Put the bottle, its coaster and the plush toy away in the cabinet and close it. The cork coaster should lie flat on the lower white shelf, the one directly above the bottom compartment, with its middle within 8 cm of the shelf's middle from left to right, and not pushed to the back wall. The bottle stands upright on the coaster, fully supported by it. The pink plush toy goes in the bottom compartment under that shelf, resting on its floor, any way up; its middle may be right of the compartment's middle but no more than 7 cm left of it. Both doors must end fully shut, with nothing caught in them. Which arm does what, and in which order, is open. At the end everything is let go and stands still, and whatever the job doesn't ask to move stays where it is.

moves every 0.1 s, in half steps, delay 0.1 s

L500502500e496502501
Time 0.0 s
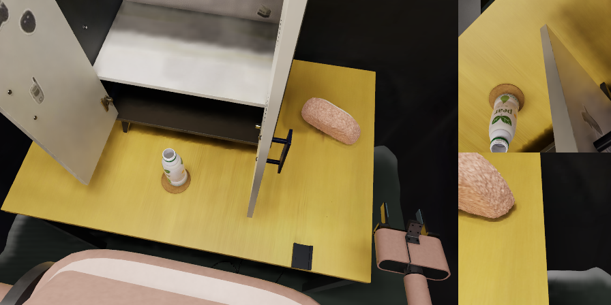C565 R605715313520536591598497480078e585691162 L378641325501600500439500580078e333542260

L504512501499498494500e489508506
L509522504498494490500e478518513
L511532506497490484500e467528519
L514542507496486480500e455538521
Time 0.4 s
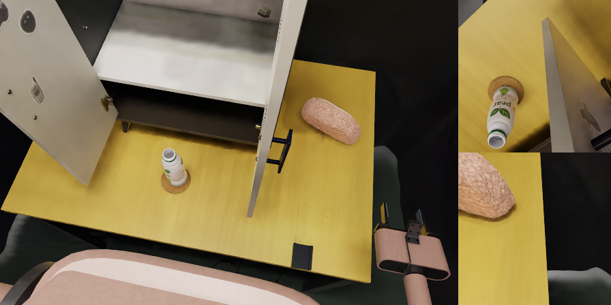C565 R605715313520536591598497480078e585691162 L379643327505600500437503577078e329545262

L518552509495482476500e446550525
L524560507494480471500e440562526
L528566507491474467500e436576527
L533572503487470466500e432588526
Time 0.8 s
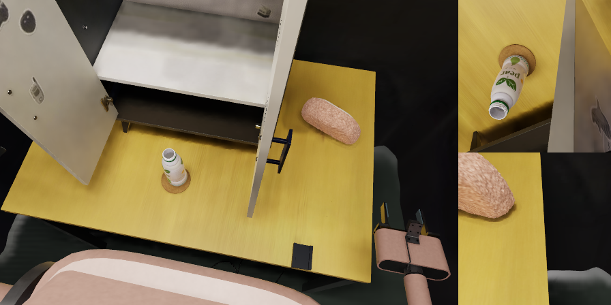C565 R605715313520536591598497480078e585691162 L382653329524597500428518567078e318557266

L539576502487468464500e431602524
L545578499484464460500e433614513
L550580494479460457500e438626504
L553578491477458458500e444636495
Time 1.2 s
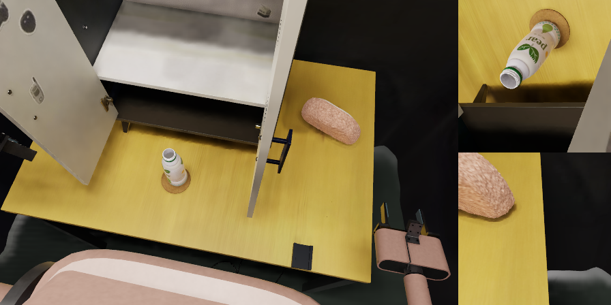C565 R605715313520536591598497480078e585691162 L390669331549587500422545543078e305578269

L559576488475456458500e454644483
L564574483472452455500e463652469
L566568483469448455500e476652454
L567562480464446454500e490654439
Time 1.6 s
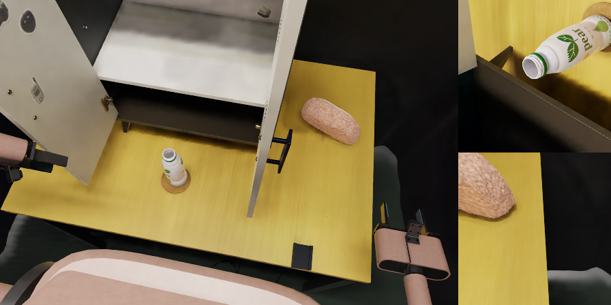C565 R605715313520536591598497480078e585691162 L401686329573568506431573505078e296608265

L571558478462448455500e504652430
L567550480460446455500e520646416
L565544479460444455500e534636405
L563538479458444455500e548624396
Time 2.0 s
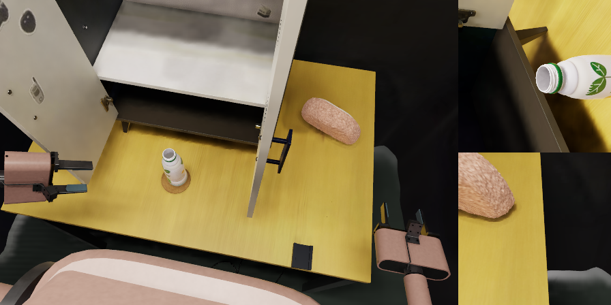C565 R605715313520536591598497480078e585691162 L415697327586546523465585461078e298638251

L559532480456444456500e563616389
L552526483455446458500e575600387
L548520486455446458500e587586387
L541516490459448459500e594570387
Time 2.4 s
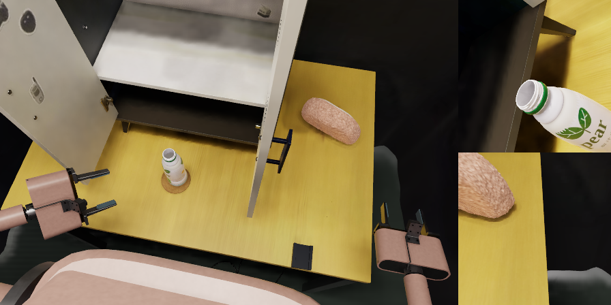C565 R605715313520536591598497480078e585691162 L426704323583531546513570430078e311661229

L534514489459448459500e601554392
L529514490460450461500e606540397
L525512491460452463500e607528405
L519508492465454466500e605518416
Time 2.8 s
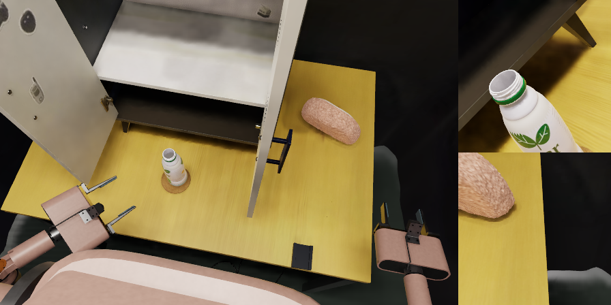C565 R605715313520536591598497480078e585691162 L433708321570526566556537426078e331672207

L513508493470458471500e599506425
L509508496470462473500e592500439
L505506495475468478500e582494449
L505506493472468473500e574490454
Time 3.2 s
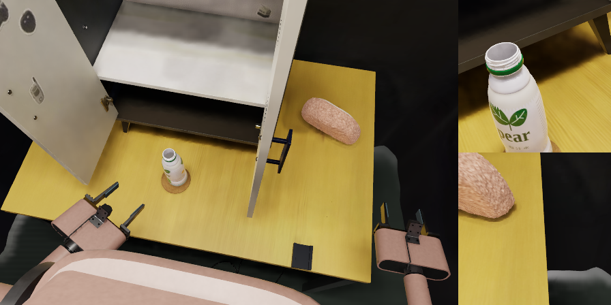C565 R605715313520536591598497480078e585691162 L435710320554530578580508441078e351674193

L501504496480474484500e566490464
L500502498485480487500e552490473
L500502498490484490500e537492482
L498502498494490493500e520494490
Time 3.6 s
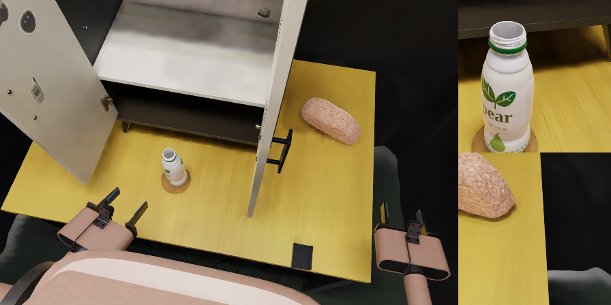C565 R605715313520536591598497480078e585691162 L436711320545534583589490456078e364672186

Le507496494
hold
hold
hold
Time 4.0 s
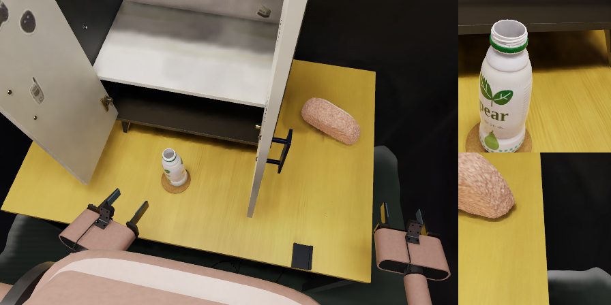C565 R605715313520536591598497480078e585691162 L436711319543534583590487459078e366672185

hold
L504504511500502502489
L509510523501504504489
L518524549503508505500
L528536570506510507500
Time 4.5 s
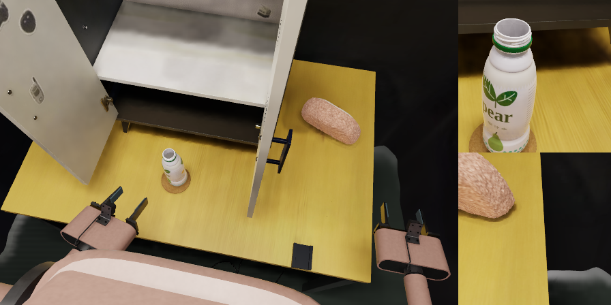C565 R605715313520536591598497480078e585691162 L437713323544535583590488458069e362677191

L533540585508512509500
L537544593508514509500
L535542593508512509500
L532540585506510507500
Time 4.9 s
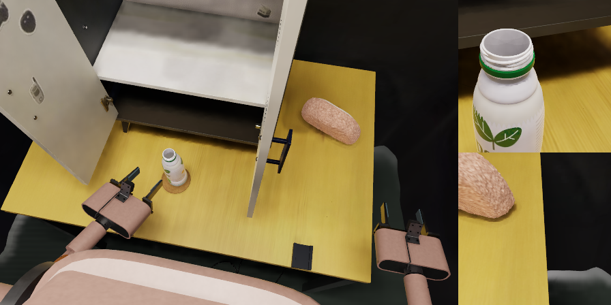C565 R605715313520536591598497480078e585691162 L444723340549534580586495450069e355694215

L522526559505508505500
L514516538503506504500
L507508517
L501502506
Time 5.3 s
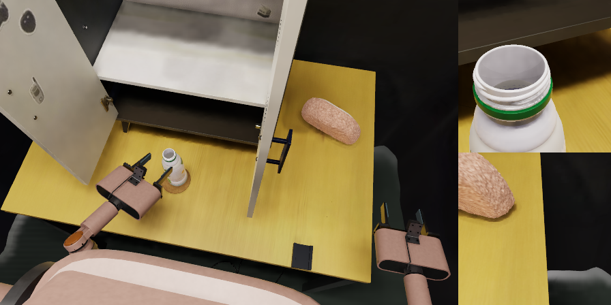C565 R605715313520536591598497480078e585691162 L448728351552534579584499445069e354700231

hold
hold
L503508504
L506518509
L511534522
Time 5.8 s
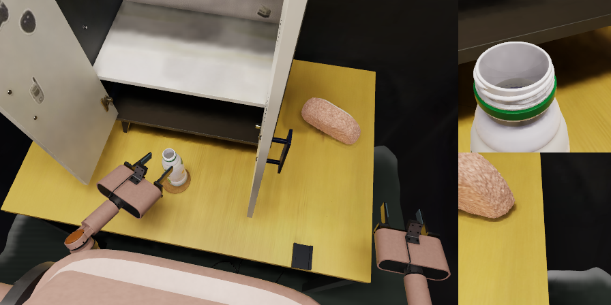C565 R605715313520536591598497480078e585691162 L449730351552535578583500445069e354701232

L517544533
L520538537
L522526538
L518516527
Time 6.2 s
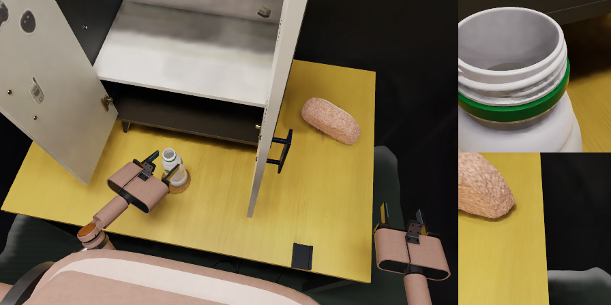C565 R605715313520536591598497480078e585691162 L452737357552535578583500445069e360704236

L512508518
L506502509500500500460
L503500504500500500460
L500500500500500500479
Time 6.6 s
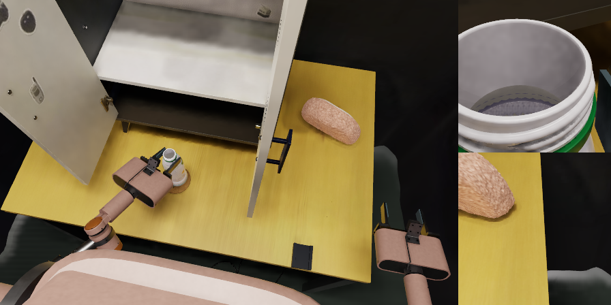C565 R605715313520536591598497480078e585691162 L454739361552534578583500445047e363706239

L500500500500500500483
L500500500500500500483
L500500500500500500483
L500492500
L502484500
L525478495500502500490
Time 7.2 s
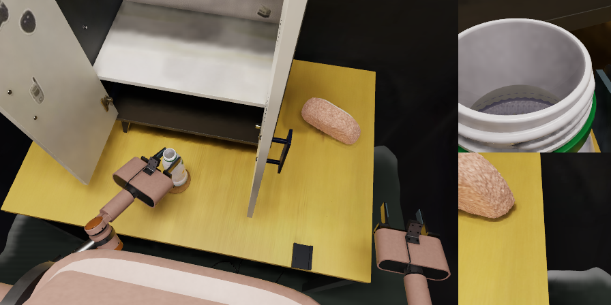C565 R605715313520536591598497480078e585691162 L454738361552535578584500445046e363706240

L545476493502504500490
L579486486502508500490
L602496481500510500490
L602504481500510498490
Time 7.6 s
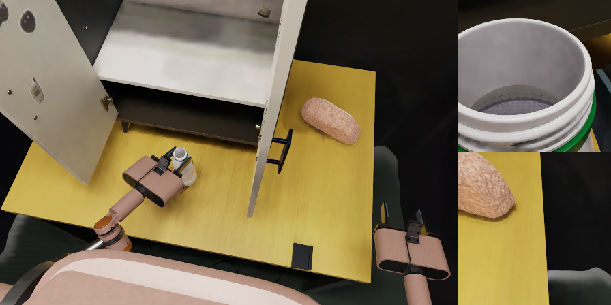C565 R605715313520536591598497480078e585691162 L466735359554534577581500442046e366707243

L593510485500510498490
L563518489500508500490
L536522495
L514518499
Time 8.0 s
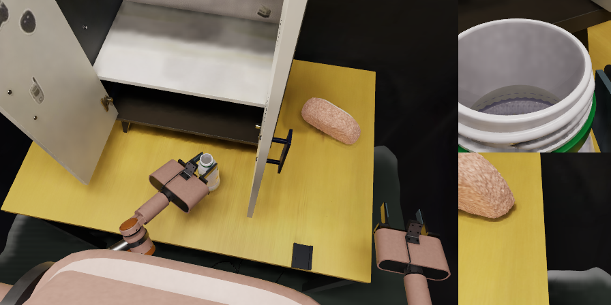C565 R605715313520536591598497480078e585691162 L482737356560534573577500437046e376710246

L504512499
L500506500
hold
hold
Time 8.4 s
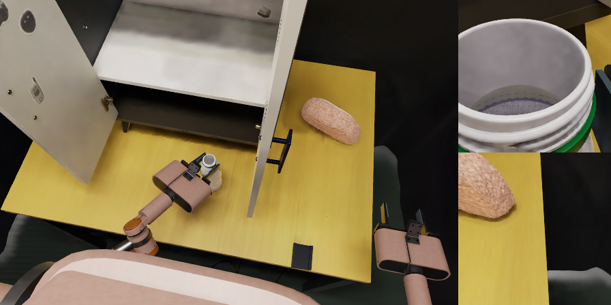C565 R605715313520536591598497480078e585691162 L484739356560534573577500436046e378710246

hold
L500500500500500500517
L500500500500500500517
L500500500500500500506
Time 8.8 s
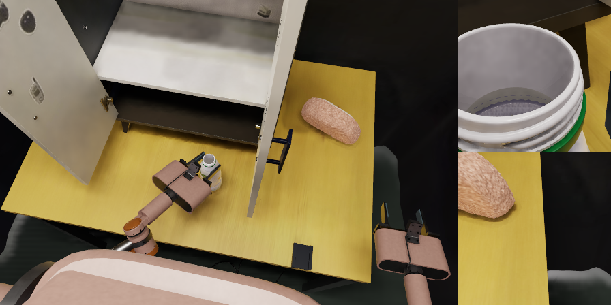C565 R605715313520536591598497480078e585691162 L483739356560534573577500436059e378710246

hold
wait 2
L489492488
L478484474
L455486460496500503468
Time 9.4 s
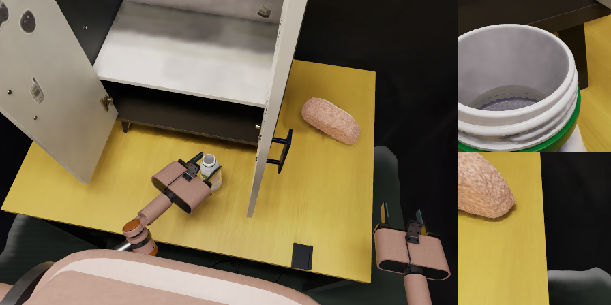C565 R605715313520536591598497480078e585691162 L482738355560533573577500437062e376709245

L434492454491498506468
L420528477482498514487
L413562503475496519500
L410576520474496522500
